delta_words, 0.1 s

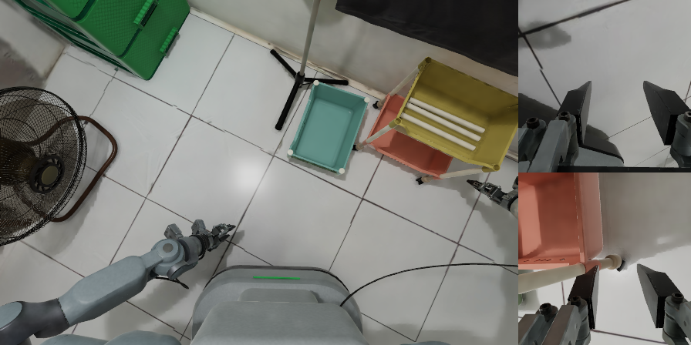R 685 1022 65, -22 87 45, 79 43 -44, 34. L -159 1045 -102, 46 88 15, 54 -41 74, 45. Camera 1231, -5 99 11, 100 5 0

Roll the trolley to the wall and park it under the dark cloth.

R left 3 near 8 tipaway 0 close 1 L right 0
